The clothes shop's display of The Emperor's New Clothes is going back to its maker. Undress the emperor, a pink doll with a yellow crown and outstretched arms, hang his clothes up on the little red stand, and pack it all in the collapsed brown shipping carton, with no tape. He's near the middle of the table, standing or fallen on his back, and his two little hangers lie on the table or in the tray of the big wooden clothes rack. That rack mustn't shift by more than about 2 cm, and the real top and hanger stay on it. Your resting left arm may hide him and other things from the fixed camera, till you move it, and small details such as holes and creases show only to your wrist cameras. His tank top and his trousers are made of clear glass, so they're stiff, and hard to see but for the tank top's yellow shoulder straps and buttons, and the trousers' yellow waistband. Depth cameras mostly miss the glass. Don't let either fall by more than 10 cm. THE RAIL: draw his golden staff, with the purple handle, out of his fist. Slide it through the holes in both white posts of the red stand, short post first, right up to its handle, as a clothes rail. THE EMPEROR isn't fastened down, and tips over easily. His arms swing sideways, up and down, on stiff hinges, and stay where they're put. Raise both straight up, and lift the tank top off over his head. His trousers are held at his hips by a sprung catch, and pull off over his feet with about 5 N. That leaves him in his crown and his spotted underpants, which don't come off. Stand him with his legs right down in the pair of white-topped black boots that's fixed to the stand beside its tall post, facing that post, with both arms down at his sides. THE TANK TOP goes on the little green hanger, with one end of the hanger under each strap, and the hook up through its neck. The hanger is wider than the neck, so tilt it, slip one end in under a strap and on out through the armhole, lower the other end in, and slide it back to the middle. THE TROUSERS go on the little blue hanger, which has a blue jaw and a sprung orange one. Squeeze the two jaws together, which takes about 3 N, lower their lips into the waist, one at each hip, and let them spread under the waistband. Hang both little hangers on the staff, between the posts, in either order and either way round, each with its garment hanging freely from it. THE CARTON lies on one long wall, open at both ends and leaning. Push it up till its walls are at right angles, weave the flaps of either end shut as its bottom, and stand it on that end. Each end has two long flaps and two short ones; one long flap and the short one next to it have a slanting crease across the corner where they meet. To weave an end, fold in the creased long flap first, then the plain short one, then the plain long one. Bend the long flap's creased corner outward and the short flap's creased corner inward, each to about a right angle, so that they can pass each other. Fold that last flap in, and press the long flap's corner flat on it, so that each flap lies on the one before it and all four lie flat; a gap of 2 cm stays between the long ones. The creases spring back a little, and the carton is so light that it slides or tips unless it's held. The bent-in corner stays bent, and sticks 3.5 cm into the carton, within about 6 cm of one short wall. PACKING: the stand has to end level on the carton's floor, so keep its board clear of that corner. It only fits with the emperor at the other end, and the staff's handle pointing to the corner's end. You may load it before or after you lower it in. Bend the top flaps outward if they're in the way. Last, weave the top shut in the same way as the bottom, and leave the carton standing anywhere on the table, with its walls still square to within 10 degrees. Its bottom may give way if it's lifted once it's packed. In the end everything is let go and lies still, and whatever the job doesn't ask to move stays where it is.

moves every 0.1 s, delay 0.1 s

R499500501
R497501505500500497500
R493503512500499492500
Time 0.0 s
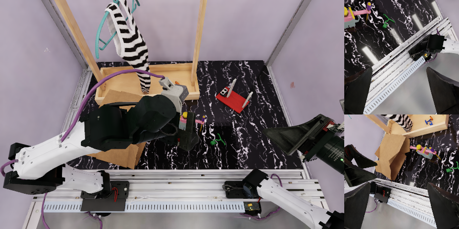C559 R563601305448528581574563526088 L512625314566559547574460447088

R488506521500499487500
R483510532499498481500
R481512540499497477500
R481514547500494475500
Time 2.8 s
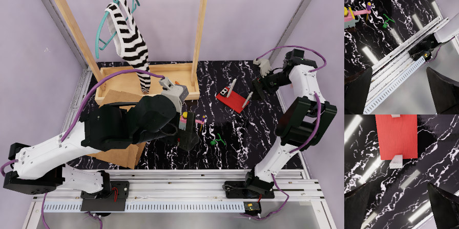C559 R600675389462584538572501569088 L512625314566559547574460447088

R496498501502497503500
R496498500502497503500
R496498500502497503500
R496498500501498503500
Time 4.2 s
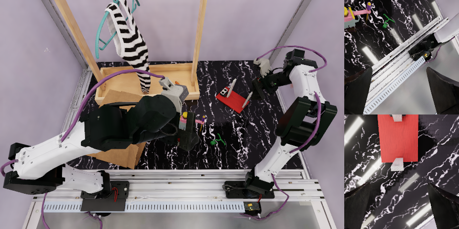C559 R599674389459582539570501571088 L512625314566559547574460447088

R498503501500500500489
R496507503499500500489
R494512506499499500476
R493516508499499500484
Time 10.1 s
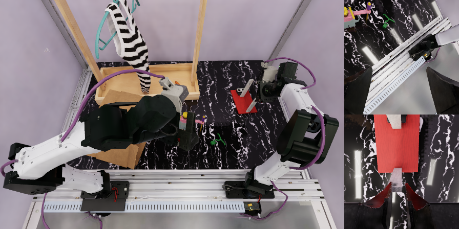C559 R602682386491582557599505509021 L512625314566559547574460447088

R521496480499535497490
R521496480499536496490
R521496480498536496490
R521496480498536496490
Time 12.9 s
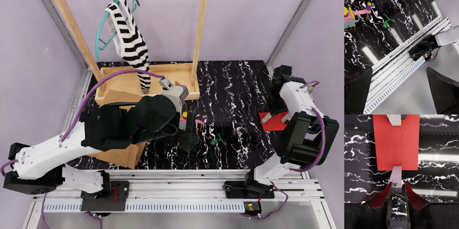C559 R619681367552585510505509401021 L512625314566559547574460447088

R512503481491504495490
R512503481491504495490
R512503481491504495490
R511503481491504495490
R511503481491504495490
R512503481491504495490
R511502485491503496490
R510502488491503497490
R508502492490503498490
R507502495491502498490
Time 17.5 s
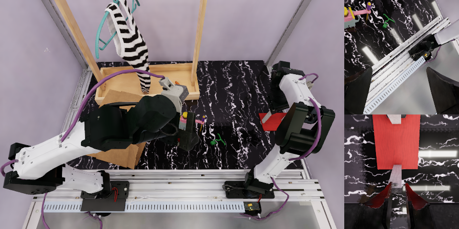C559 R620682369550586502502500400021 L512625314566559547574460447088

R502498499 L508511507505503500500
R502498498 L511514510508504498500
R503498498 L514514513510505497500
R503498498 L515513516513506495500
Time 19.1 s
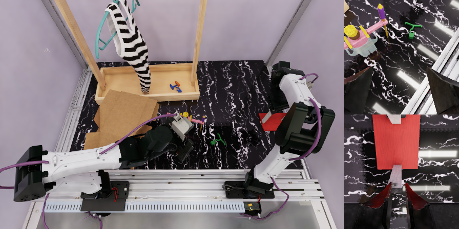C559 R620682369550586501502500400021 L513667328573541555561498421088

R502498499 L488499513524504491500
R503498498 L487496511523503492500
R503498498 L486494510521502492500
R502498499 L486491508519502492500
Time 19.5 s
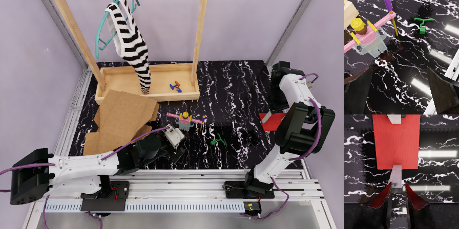C559 R620682369550586501502500400021 L507676330575531558557513419088

R502498499 L487489508518501492500
R502498499 L488488507515501493500
R502498499 L492486506513500493500
R502498499 L495485505510500493500
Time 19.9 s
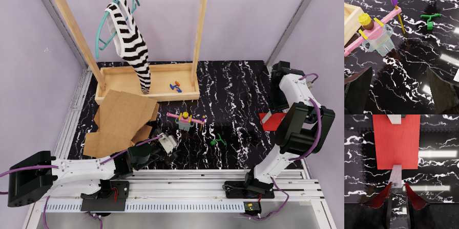C559 R620682369550586501502500400021 L502679330577523560556523420088

R502498499 L499484505507500494500
R502498499 L500485504505500494500
R502498499 L500486504504500495500
R502498500 L500487503503499495500
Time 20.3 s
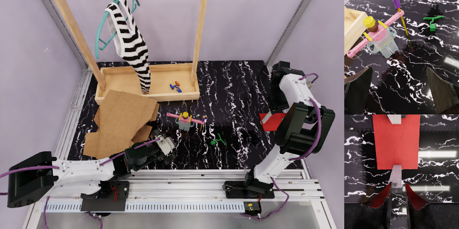C559 R620682369551586501502500400021 L501678331577519561556526421088

L500489503502499496500
R500499502 L500490502502499496500
R499499503 L500490502502500496500
R499499503 L500490502502500496500
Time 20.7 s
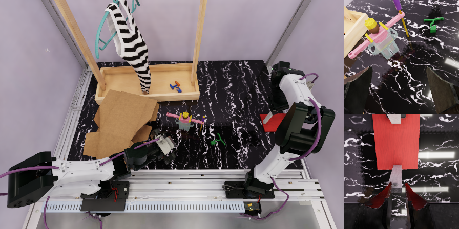C559 R620682368552586500502499400021 L501677331577518561556526421088

R500499503 L500491502502500496500
R500499503 L500491502502500496500
R500499503 L500491502502499496500
R500499503 L500491502502499496500
R500499503 L500492502502499496500
R499499503 L500492502502500496500
R499499503 L500492502502500497500
R499499503 L500493501501500497500
R500499503 L499493502501500497500
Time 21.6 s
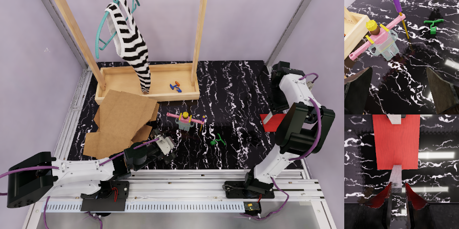C559 R620682368552585500502499400021 L501677331578517561556526422088

R500499503 L499494502501499497500
R499499503 L499494502501499497500
R499499503 L499494502501499497500
R499499503 L500494501501500497500
R500499503 L500494501501500497500
R499499503 L500494501501500497500
R499499503 L499494502501500497500
R499499503 L499494502501500497500
R499499503 L499494502501499497500
R499499503 L500494501501499497500
R499499503 L500494501501500497500
R500499502501499501525 L500494501501500497500
R500499502501499501525 L500494501501500497500
R499499502501499501521 L500494501501500497500
R498499503 L500494501501500497500
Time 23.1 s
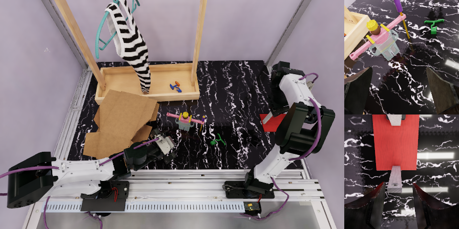C559 R621682368552585499502498400043 L501677331577517561556526422088

R498499503 L500494501501500497500
R498499503 L500494501501500497500
R498500503 L500494501501500497500
R494494503 L500494501501500497500
R490488502 L499495501
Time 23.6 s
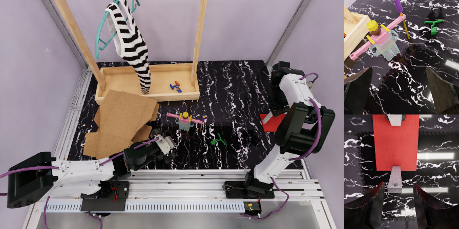C559 R621682368553585500502498400044 L501676332577516561557526422088

R485479502 L500496501
R480473501 L500497500
R480468500
R483466498
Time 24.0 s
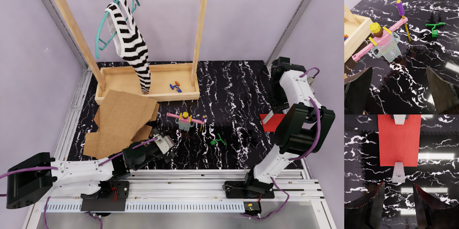C559 R619677369553585501503499400044 L501675332577514562557526422088

R477470500500497503500
R467476504498493504500
R462484507497490505500
R456491510497488506500
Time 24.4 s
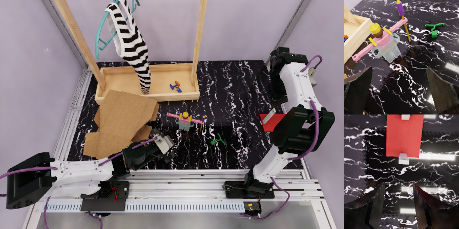C559 R614666371553585505507501400044 L501675332578514562557526422088

R454497509496487507500
R451499509496486508500
R447499510496484508500
R445500508496483509500
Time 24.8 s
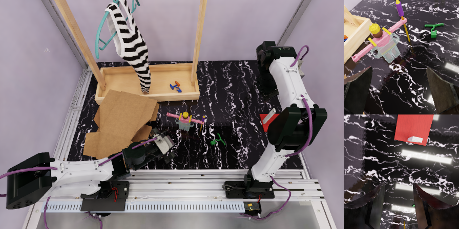C559 R600661376550586511522500402044 L501675332578514561557526422088

R445501507496483509500
R445502504496483509505
R445503502495482508505
R444503501495482508500
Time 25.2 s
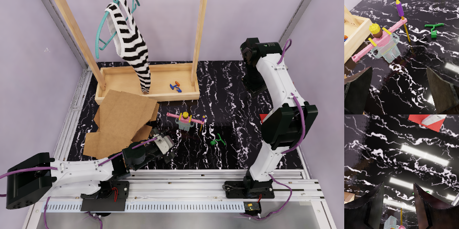C559 R586660379545588518538499407047 L501675332578514561557526422088

R443504499495482508500
R444505497495482508500
R444506495495482508500
R444506493494482508500
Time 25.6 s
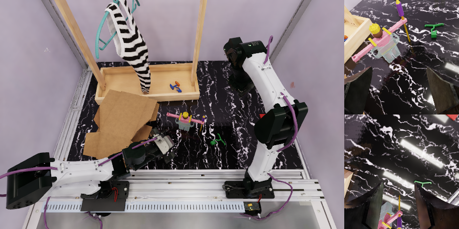C559 R570660380539589523554498416049 L501675332578514561557526422088

R444506492494483508500
R444507490494483508500
R460507490495487507500
R460507488495487507500
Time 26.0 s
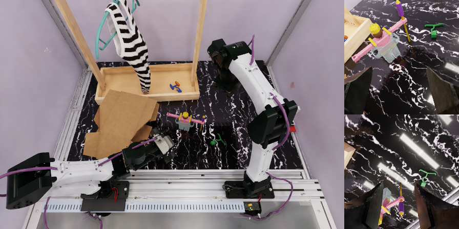C559 R555660378532591526567498426049 L501675332578514561557526422088

R458508487495487507500
R450509484494484507500
R458509486495487506500
R458510485494487506500
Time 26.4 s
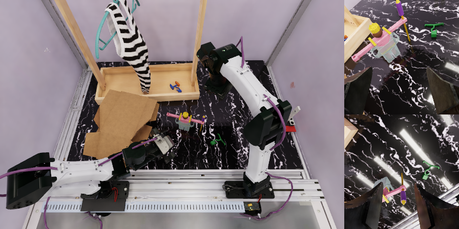C559 R545661375527592527576497435049 L501675332578514561557526422088

R459510484495487507500
R453511481494484507500
R459510484495487507500
R459512484495487507500
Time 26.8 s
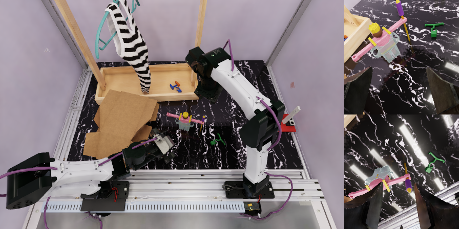C559 R535663370522594528583497445049 L501675332578514561557526422088

R463513486495489506500
R463513485496489506500
R465513485496489506500
R469513486496490506500
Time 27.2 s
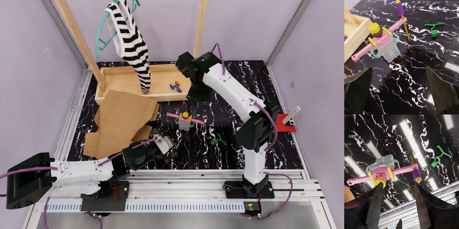C559 R527664366518594528589497454049 L501675332578514561557526422088

R475513488495492505500
R479514488495493505500
R480513489495494505500
R480514489495494504500
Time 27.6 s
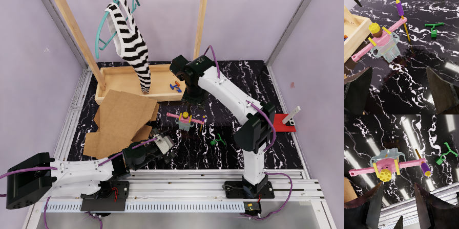C559 R522665364514595528592498460049 L501675332578514561557526422088

R481512490496495504500
R482512490496495504500
R482513490495495504500
R484513490495496504500
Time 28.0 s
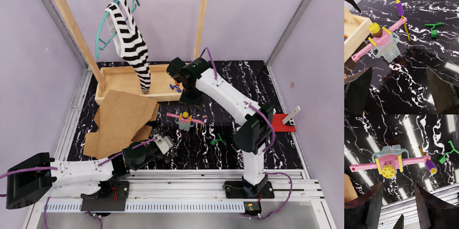C559 R519666363513595529593499463049 L501675332578514561557526422088

R486512491495496504500
R488511493495497504500
R489511493495497504500
R490510494496498504500
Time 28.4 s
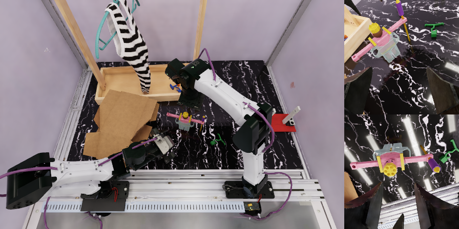C559 R518667362512595528593499464049 L501675332578514561557526422088

R490510494496498503500
R490510494496498503500
R490509494496498503500
R490509494496498503500
R490509494496498503500
R490509494496498503500
R490509494496498503500
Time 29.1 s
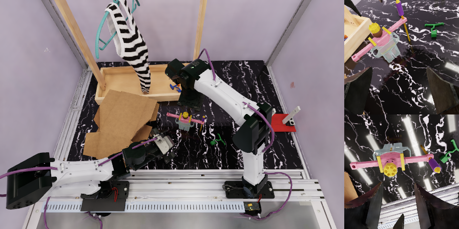C559 R518667362512595528594499465049 L501675332578514561557526422088

R491509494496498503500
R494507496497499503500
R497504498
R498501499
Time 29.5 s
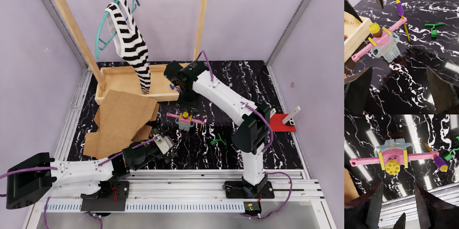C559 R516669360510596525594499466049 L501675332578514561557526422088

hold
hold
hold
hold
R501505501
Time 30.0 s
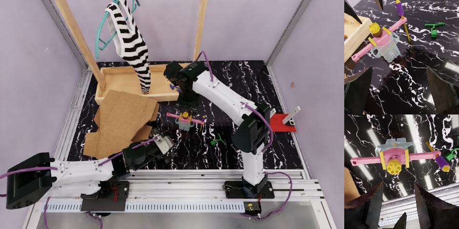C559 R515670360509596525594500466049 L501675332578514561557526422088

R500510503
R500515505
R499515508
R499511508
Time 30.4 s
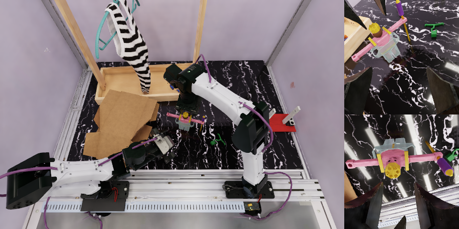C559 R515674360510597523594499466049 L501675332578514561557526422088

R499509508
R499509508502501501500
R500509507
R501508508
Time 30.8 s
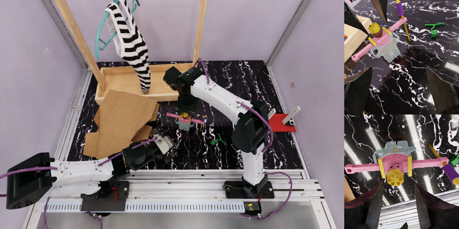C559 R515677361509597524594500467049 L501675332578514561557526422088

R502507507
R502507507
R503509507
R503507507
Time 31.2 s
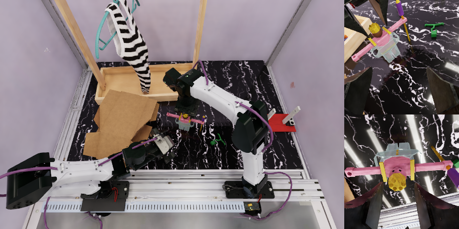C559 R514679361508597525594500467049 L501675332578514561557526422088

R504506507
R504503506
R504502505
R504502504
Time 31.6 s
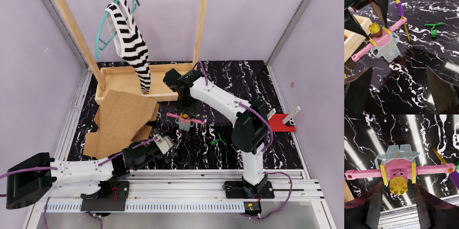C559 R514680362508596525594501467049 L501675332578514561557526422088

R504502504
R504502504
R504502504
R504502504
R504502504
R503501503
R502500502
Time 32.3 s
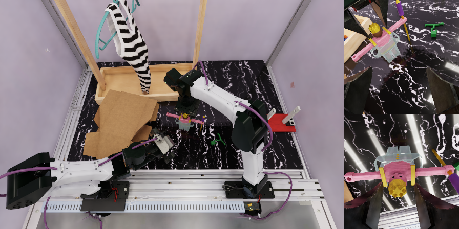C559 R515681363508597525594501466049 L501675332578514561557526422088

hold
hold
hold
R500499500501501500462
R500499500501501500462
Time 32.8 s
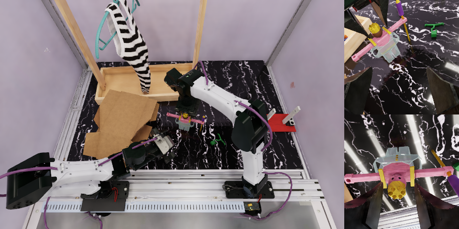C559 R515681363509597524594500466049 L501675332578514561557526422088

R500499500501501500472
R500499500501501500483
R500499500501501500483
R500499500501501500483
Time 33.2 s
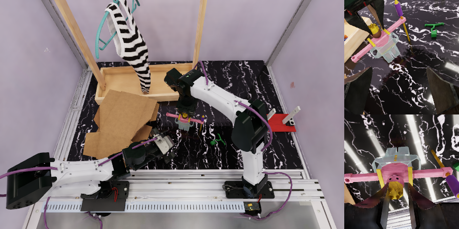C559 R515681363509597525594500466028 L501675332578514561557526422088

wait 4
R501494500
R501489501
R501482500
R501476500
R500473501
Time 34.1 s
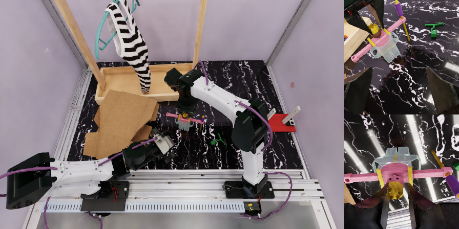C559 R515681363509596525594500465028 L501675332578514561557526422088

R500475501
R500482500
R501488499
R501492499
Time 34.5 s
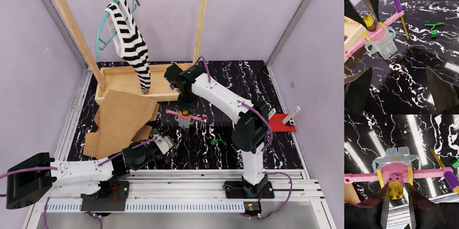C559 R515676363508596526594501465028 L501675332578514561557526422088

R500493500
R499492500
R498492500
R499492501
R499492501
R499492501
R499492501
R499492501
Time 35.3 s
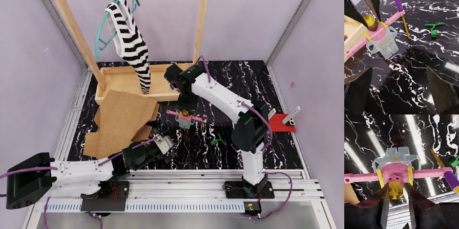C559 R515676363509596525594500465028 L501675332578514561557526422088

R499493501
R499494500
R499494500
R499494501
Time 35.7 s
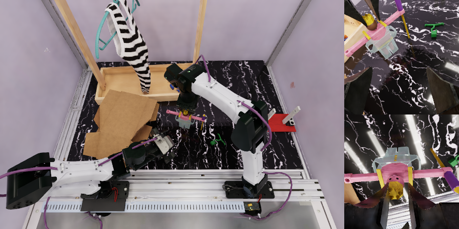C559 R515675363509596525594500465028 L501675332578514561557526422088

R499497500
hold
hold
hold
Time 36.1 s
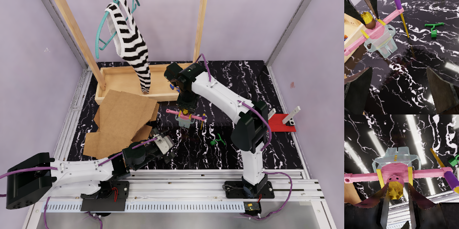C559 R515674363509596525594501465028 L501675332578514561557526422088

R501498500500496500490
R502497499501492499490
R503495497502484499490
R504494495503477499490
R505492495504473499490
R505487494505470500490
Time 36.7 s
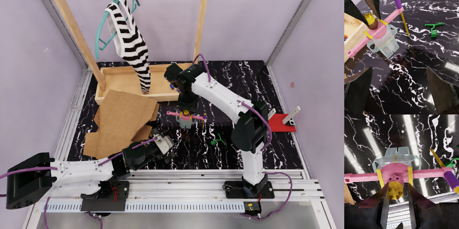C559 R516675363509596525597497475028 L501675332578514561557526422088

R503481495507469502490
R501481495507468502490
R500483494507468502490
R499485494506467502490
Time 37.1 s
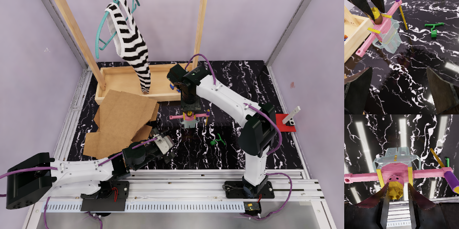C559 R519673361505595530600495499028 L501675332578514561557526422088

R498487493506467502490
R499487493505467503490
R498486494506467503490
R498486495506467503490
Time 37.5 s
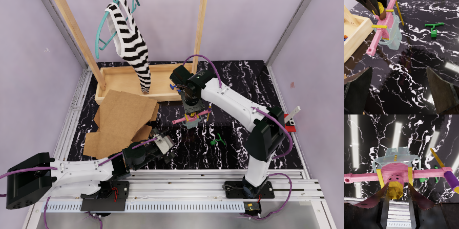C559 R521672360500595532597493522028 L501675332578514561557526422088

R498487496506467503490
R499487496506466503490
R499488496506466503490
R499488497506467504490
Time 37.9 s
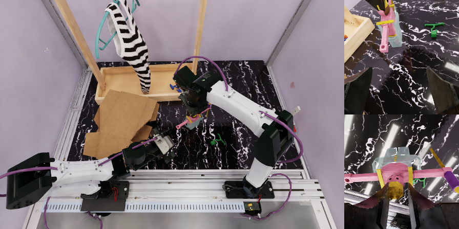C559 R523670357492594532586491550028 L501675332578514561557526422088

R499488498507467504490
R500488499507467504490
R501489500507467504490
R501489500507467504490
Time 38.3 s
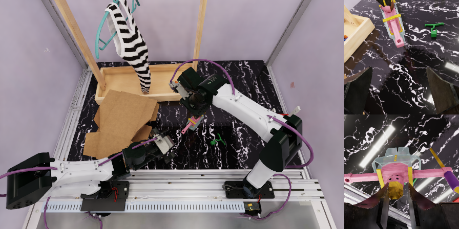C559 R525669355484594530569489571028 L501675332578514561557526422088

R500489501507467504490
R500490500507467504490
R500490501507467504490
R500491500507467505490
